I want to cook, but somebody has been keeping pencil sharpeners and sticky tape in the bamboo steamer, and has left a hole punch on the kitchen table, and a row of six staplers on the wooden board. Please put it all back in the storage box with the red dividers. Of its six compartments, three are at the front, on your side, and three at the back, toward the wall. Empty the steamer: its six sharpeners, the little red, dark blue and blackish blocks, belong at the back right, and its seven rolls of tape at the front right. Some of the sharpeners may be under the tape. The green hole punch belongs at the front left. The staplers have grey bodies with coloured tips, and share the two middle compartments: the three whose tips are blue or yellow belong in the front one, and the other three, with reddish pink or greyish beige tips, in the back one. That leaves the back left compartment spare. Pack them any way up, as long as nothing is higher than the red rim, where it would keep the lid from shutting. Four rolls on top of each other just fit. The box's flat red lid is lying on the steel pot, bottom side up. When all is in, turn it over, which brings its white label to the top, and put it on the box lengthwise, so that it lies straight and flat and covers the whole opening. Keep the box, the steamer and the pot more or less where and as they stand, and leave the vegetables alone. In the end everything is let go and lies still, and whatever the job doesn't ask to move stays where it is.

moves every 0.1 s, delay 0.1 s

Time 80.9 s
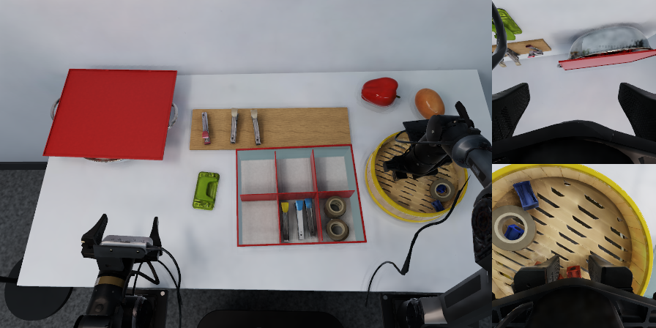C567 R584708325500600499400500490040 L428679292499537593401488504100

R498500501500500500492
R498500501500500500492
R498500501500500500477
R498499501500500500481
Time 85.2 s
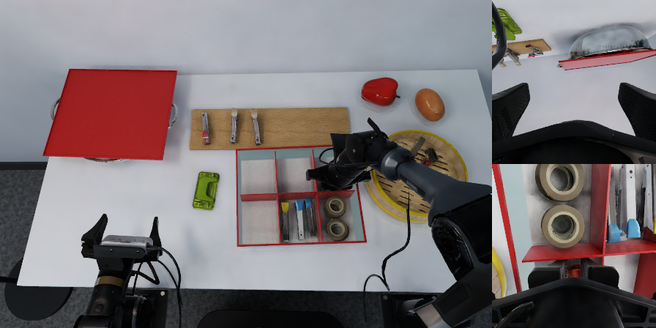C567 R537710319483599499401483499018 L428679292499537593401488504100

R500506502
R500502500500500500514
R500500499500500500505
R500487499
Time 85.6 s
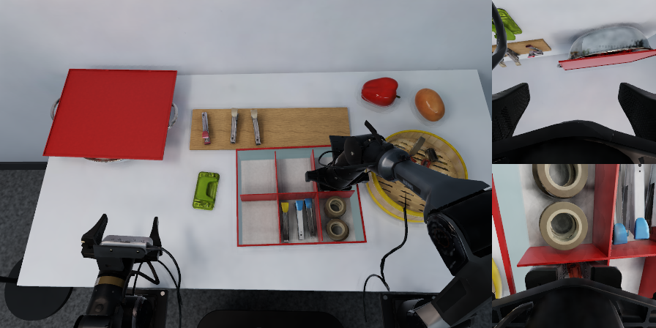C567 R537712319483599500401483499025 L428679292499537593401488504100

R500474499
R504453500502497497504
R508436502505495494500
R536448500508492490511
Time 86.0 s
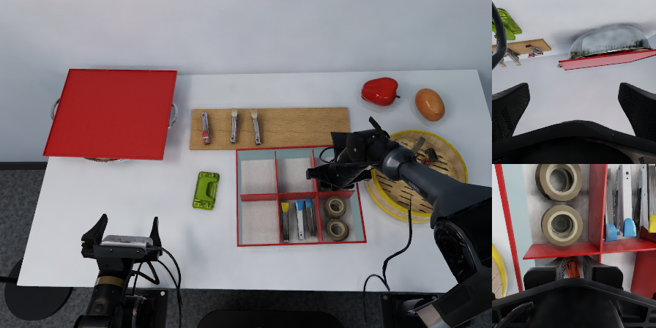C567 R537705319483599500401483498026 L428679292499537593401488504100

R561467496509490488509
R579485493509488486513
R587494491509488485509
R587496492510487484513
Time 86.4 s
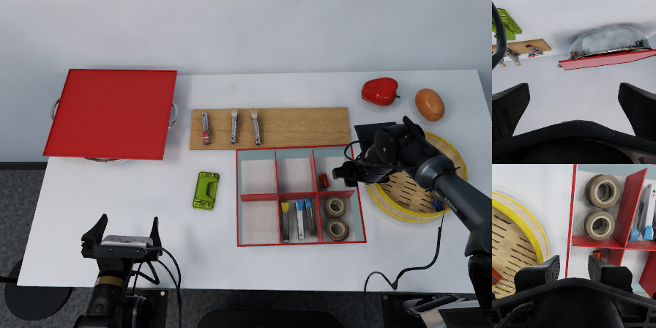C567 R555694316495600506401496487041 L428679292499537593401488504100

R587496495511487484509
R582496496511487485512
R578496496510488486508
R566496497508489489508
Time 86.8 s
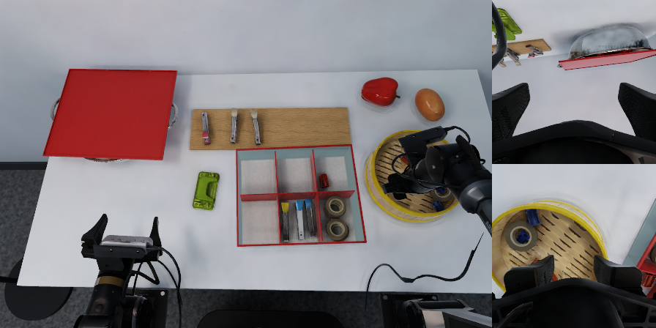C567 R582694313508598516404512475057 L428679292499537593401488504100

R557497498507491490500
R540500499507492491506
R527502500506493492500
R515500501505495494500
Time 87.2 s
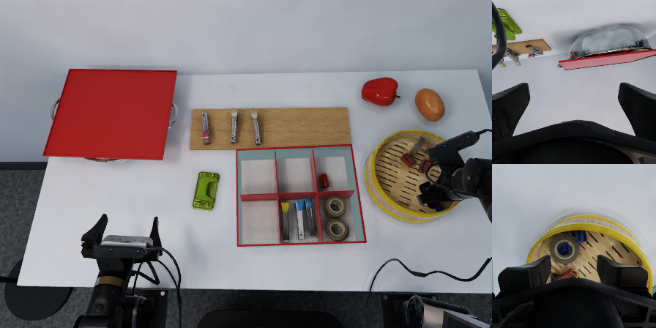C567 R599695311515596523408522468065 L428679292499537593401488504100

R509498502503497496500
R505496502502498497500
R504496501
R504496501
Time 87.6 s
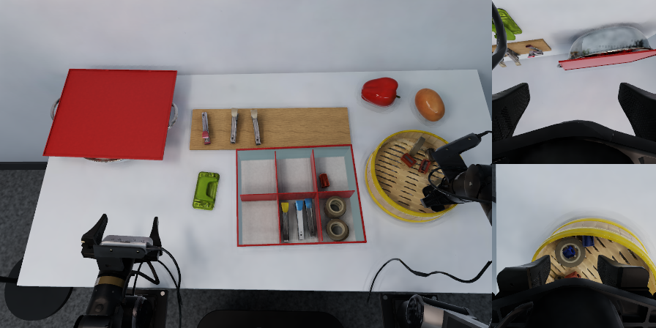C567 R601696311517595526410525466066 L428679292499537593401488504100

R504496501
R503496501
R502497501
R501498501
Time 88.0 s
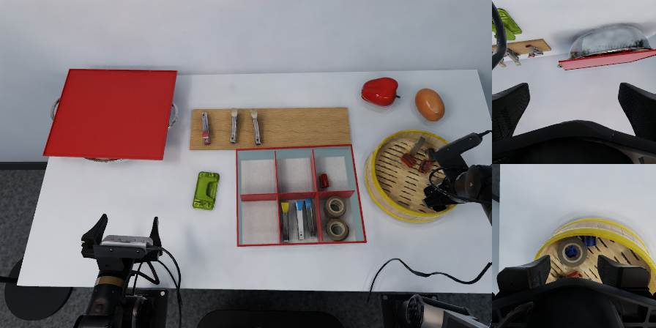C567 R601695311518595527410527465066 L428679292499537593401488504100

R501499500
hold
R503512504
R505525508
R505530509
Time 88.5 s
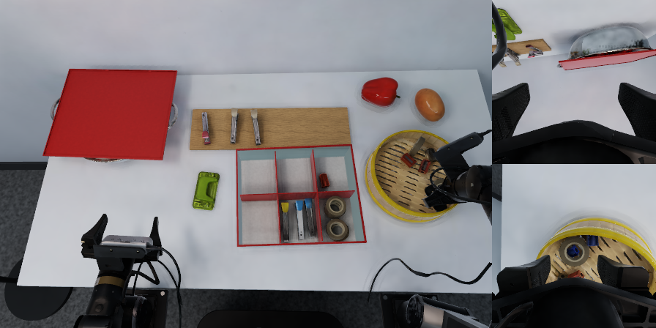C567 R602696312519594528411528465066 L428679292499537593401488504100

R504529507
R503520504
R502513501
R500508499
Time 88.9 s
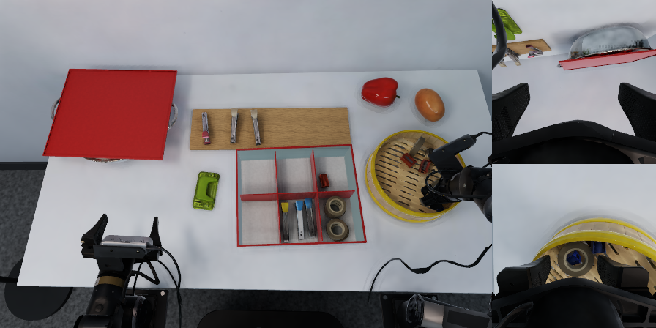C567 R604703315519594528411529464066 L428679292499537593401488504100

R499507498
R499506498499502502492
R499505497499501502492
R499505497499501501477
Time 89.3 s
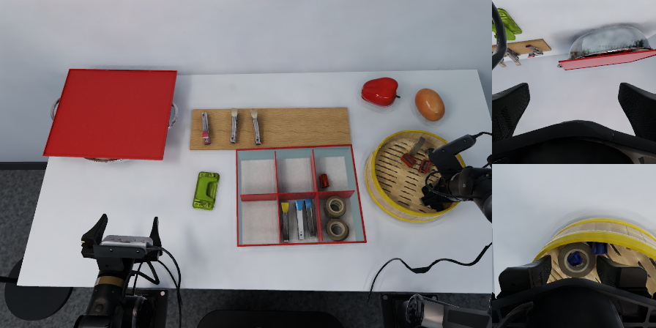C567 R604704315519594529411529465061 L428679292499537593401488504100

R498504497499501501481
R498503498499501501460
R498503498499501501460
R498503498499501501460
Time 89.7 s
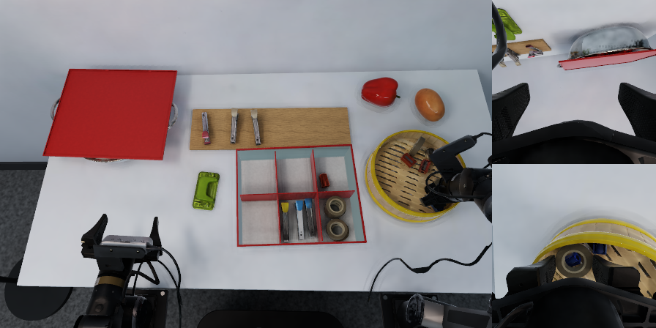C567 R604704315519594529411529465051 L428679292499537593401488504100

R498503498
R498503498
R498503498
R498503498
R499503498
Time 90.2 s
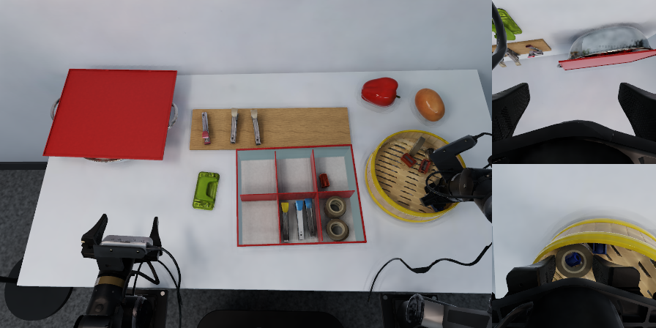C567 R604704315519594529411529466051 L428679292499537593401488504100

R499503498
R499503498
R499503498
R499502498
R499502498
R499502498
R499502498
R499502498
R499502498
R499502498
R495487498
R491471498
R475457492496504503490
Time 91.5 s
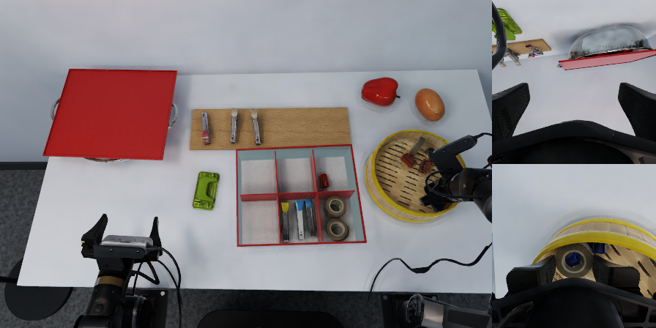C567 R603704314519594528410528465051 L428679292499537593401488504100

R464443491496509506490
R443454485495512507490
R428470478495514508490
R418483473494515509490
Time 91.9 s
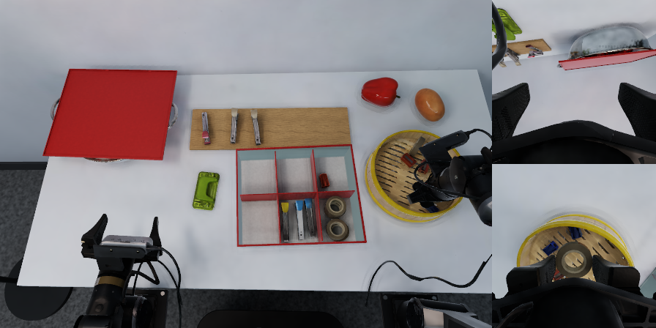C567 R589693309514598517406519471051 L428679292499537593401488504100

R416486472494516509490
R418487473495515509490
R419488475495515510490
R433497479495513509490
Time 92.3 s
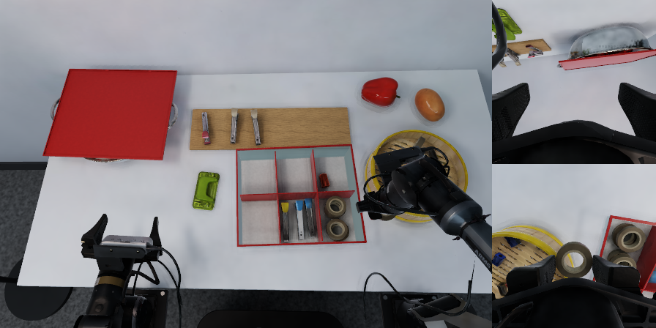C567 R561691299508600506402509484051 L428679292499537593401488504100

R444506484496512508490
R460508491498508506490
R470506497500506505490
R482500502502503504490
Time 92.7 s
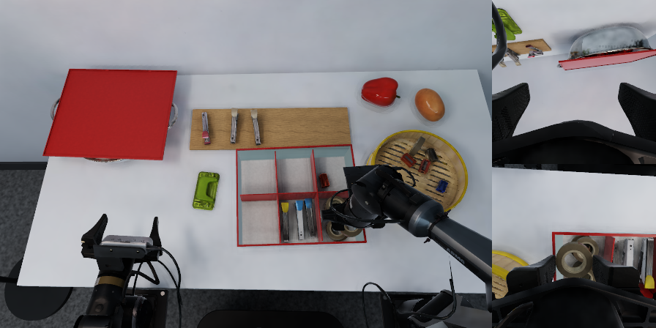C567 R545695292503600498400503497051 L428679292499537593401488504100

R490496504502501503490
R494494504502500503490
R495493504502499502490
R496493505503499502490
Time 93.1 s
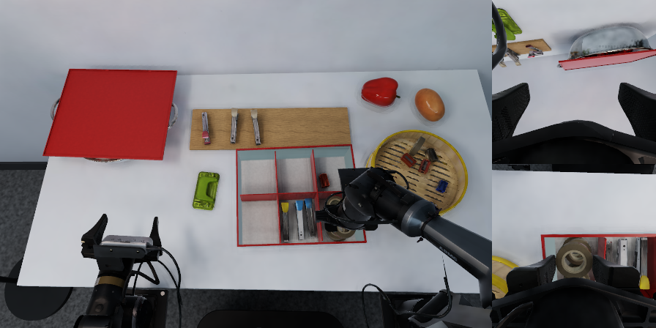C567 R542696292501600498400501499051 L428679292499537593401488504100

R496493505503499502490
R496493505502499502490
R496494504502499502490
R497495504
R499496502
R499498501
hold
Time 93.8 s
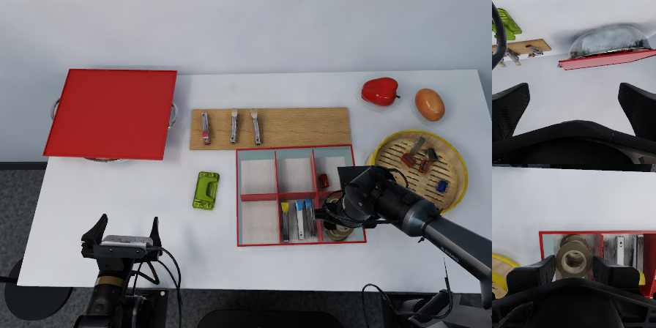C567 R542695293500600499400500498051 L428679292499537593401488504100

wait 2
R501513499
R502527499
R503533498
R504534496
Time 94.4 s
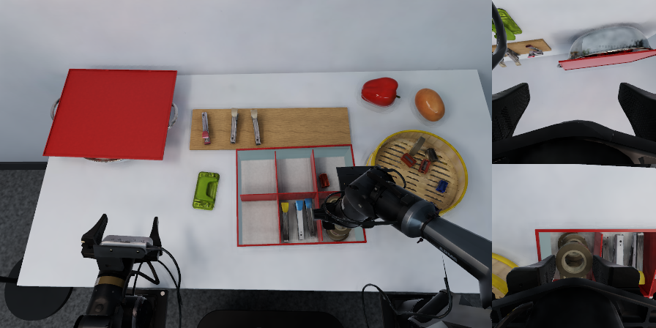C567 R541698294499600501400499498051 L428679292499537593401488504100

R504523496499501499506
R504514496
R504511495498501498514
R505510494498501498500
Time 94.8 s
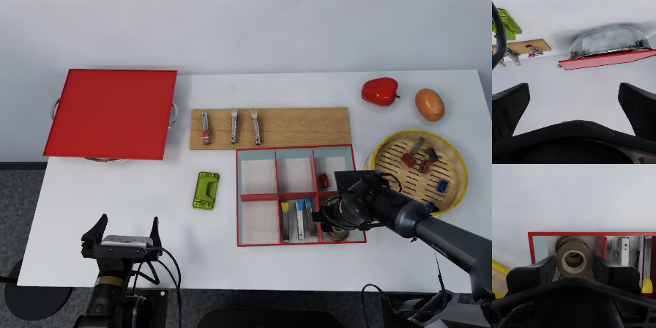C567 R541703294498600502400498497054 L428679292499537593401488504100

R505494495498501498496
R504475497498502499491
R523464507499509499491
R543461516500516499495
